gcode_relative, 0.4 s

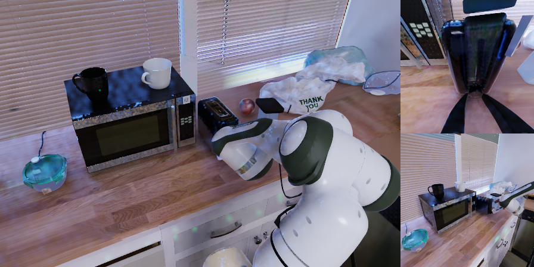R 566 -317 40, 68 0 -73, -4 -100 -4, 34. Camera -191 181 848, 71 -34 -62, -43 -90 0

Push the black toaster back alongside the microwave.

G91 G1 X44.3 Y-0.2 Z-0.5 A0.0 B-1.4 C-0.1 S19.6
